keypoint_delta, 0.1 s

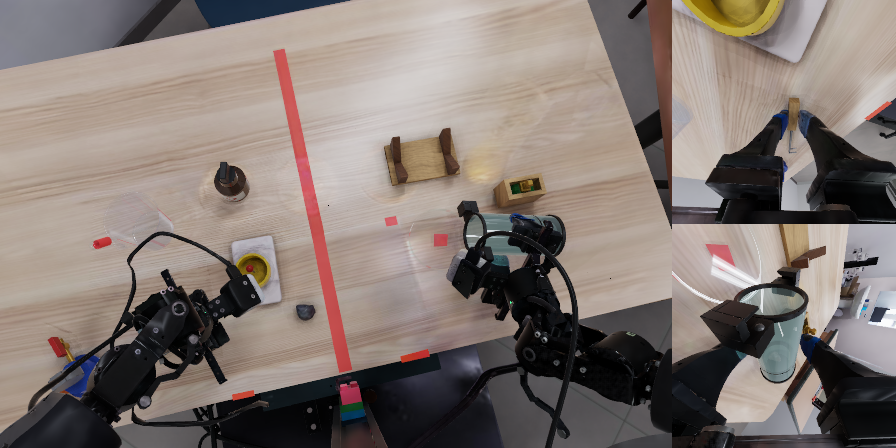R 250 722 139, 4 67 75, 17 -74 65, 60. L -186 762 9, -4 100 -2, 52 1 -86, 13. Camera 779, 1 98 21, 100 -1 0

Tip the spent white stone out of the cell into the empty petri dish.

R499500500506470527492529474 L501501499495500511508500489
